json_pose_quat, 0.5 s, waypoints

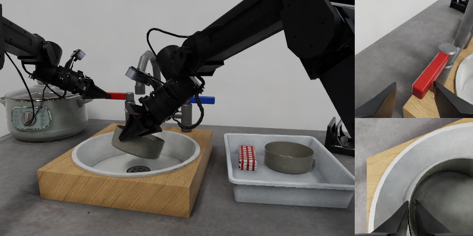R 351 138 110, -4 75 -66, 91 -24 -33, 7. L 582 280 153, 48 -76 -44, -83 -55 3, 40. Camera -215 -75 311, 95 17 -26, 18 -98 0
{"right": {"position": [0.351, 0.138, 0.110], "rotation": [0.354, -0.759, -0.505, -0.207], "gripper": 0.007}, "left": {"position": [0.582, 0.280, 0.153], "rotation": [0.264, 0.750, -0.394, 0.461], "gripper": 0.040}}

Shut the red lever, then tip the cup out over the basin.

{"right": {"position": [0.349, 0.141, 0.149], "rotation": [0.558, -0.765, -0.273, -0.169], "gripper": 0.000}, "left": {"position": [0.562, 0.322, 0.151], "rotation": [0.255, 0.753, -0.394, 0.461]}}
